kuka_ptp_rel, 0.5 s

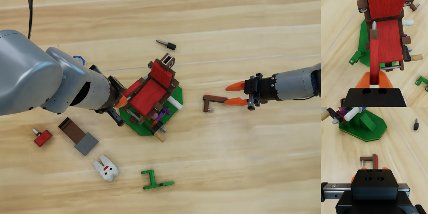R joints 7 118 -56 10 43 -61, 375 -198 49, 15 70 -69, 97 -24 -4, 31. L joints -42 117 -107 62 -1 9, 347 75 166, 19 -23 -95, -79 -61 -1, 12. Camera 138 1 756, 30 -2 -95, -8 -100 0

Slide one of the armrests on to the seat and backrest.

R: PTP_REL {A1 0.31, A2 0.59, A3 0.80, A4 -1.92, A5 -0.86, A6 -1.82}
R: GRIP(31.8)
L: PTP_REL {A1 -0.34, A2 2.50, A3 -3.63, A4 2.50, A5 1.00, A6 -5.23}
L: GRIP(0.0)
